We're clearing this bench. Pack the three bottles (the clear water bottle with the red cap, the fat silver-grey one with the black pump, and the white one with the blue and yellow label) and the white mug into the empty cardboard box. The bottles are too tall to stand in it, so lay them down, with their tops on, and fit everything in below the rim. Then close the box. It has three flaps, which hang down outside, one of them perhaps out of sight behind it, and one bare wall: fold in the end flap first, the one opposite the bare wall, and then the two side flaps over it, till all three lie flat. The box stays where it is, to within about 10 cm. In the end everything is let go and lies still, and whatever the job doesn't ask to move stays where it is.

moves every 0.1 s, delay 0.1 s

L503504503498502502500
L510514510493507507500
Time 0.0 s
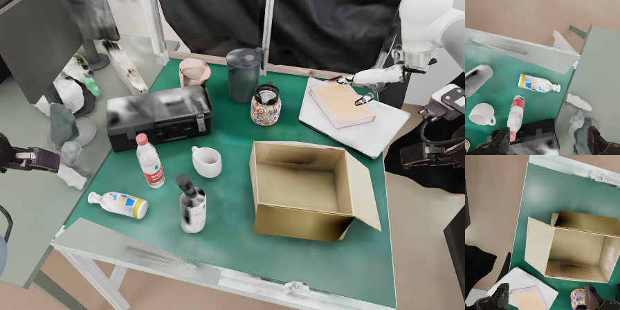C550 R590616343499587549400500499087 L407619343498588547400498501088

L522529520486516515500
L537545530478527525500
L554560538470538536500
L570572542464550546500
L586578542459560555500
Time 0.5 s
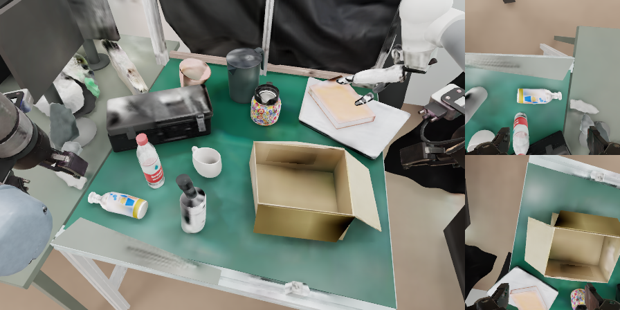C550 R590616343499587549400500499087 L418631350486594531407477528088

L571560532467549544500
L581559528466554548500
L592556524465559552500
L608558521462566559500
L588545515470553547500
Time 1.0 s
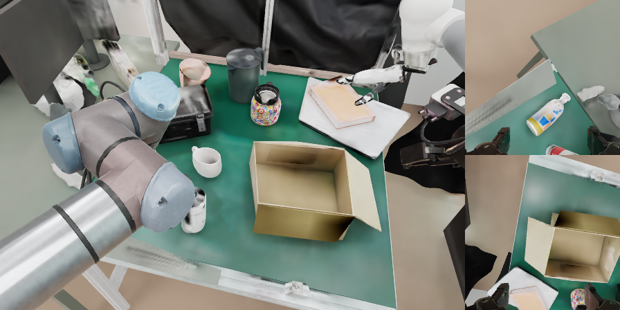C550 R590616343499587549400500499087 L440649359453587516452459578088

L595543511471554549500
L598540506473552548500
L601538501474551548500
L594535498477547544500
L576527496482536535500
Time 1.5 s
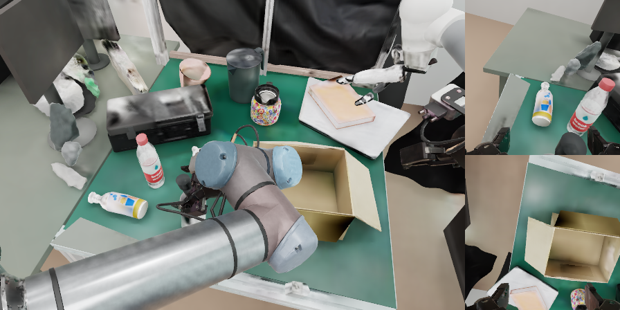C550 R590616343499587549400500499087 L472664361424556533529483594088

L551518496489524524500
L531511497494514514500
L516505498497507507500
L508502499498504504500
L504501500
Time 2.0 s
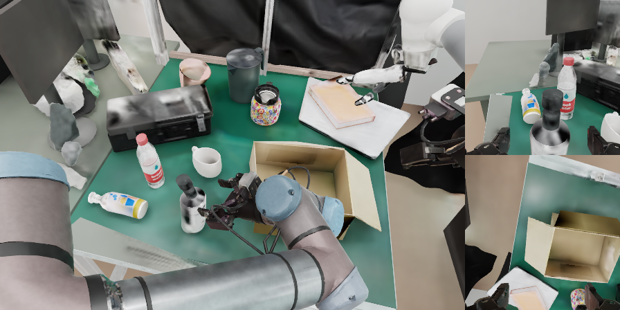C550 R590616343499587549400500499087 L484668359422544544549499587088

L502500500
hold
hold
hold
hold
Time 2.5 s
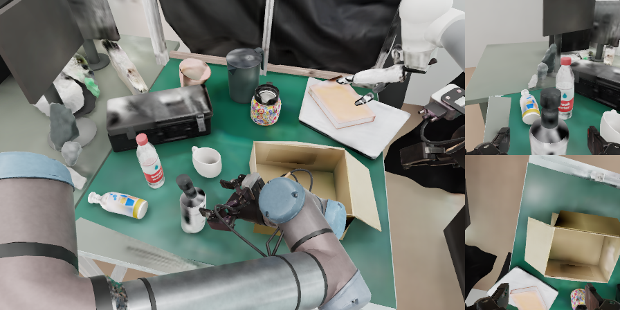C550 R590616343499587549400500499087 L485668359422543545550501586088

hold
L499506501
L497512502
L496517503
L494522504
L494523504
L493524504
L494523504
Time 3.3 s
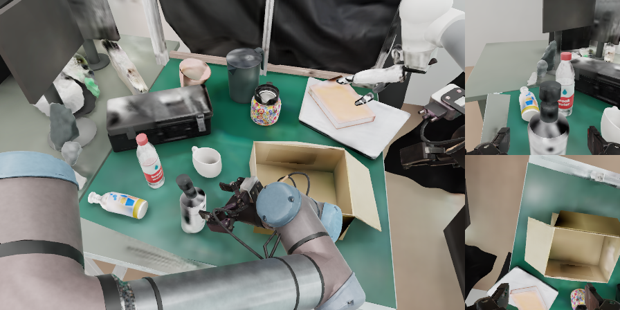C550 R590616343499587549400500499087 L484673360422544545550501586088

L494523504
L494524504
L493524504
L493525504
L493525504
